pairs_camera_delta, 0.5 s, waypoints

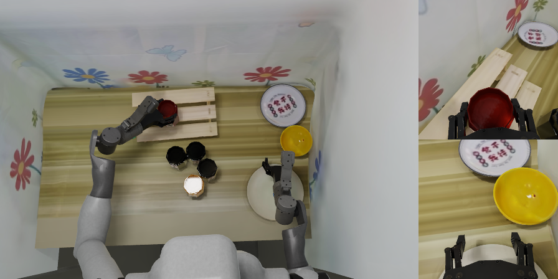R 250 81 1455, 4 -56 83, 100 5 -2, 72. L -147 -107 1378, 64 -44 62, 67 72 -18, 65. Camera 1502, 0 -24 -97

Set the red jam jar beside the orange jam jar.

R: position x=+0 y=+0 z=+0 rotation rx=+0.0 ry=+0.0 rz=+0.1 grip=+1 | L: position x=+0 y=+2 z=-22 rotation rx=-0.2 ry=+0.0 rz=+0.0 grip=-22
